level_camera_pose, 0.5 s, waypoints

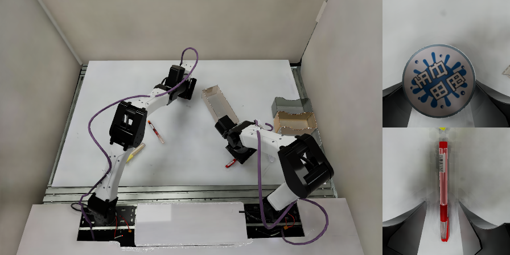R 199 908 395, 36 89 26, 62 -2 -79, 43. L -32 902 741, 33 60 73, 91 1 -42, 64. Camera 929, 0 86 50, 100 0 0
R550727349536589526562498421043 L492725435533560573591501458064

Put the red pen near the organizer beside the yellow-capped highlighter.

R551728349538589527561498421044 L492725435534559573591501458049
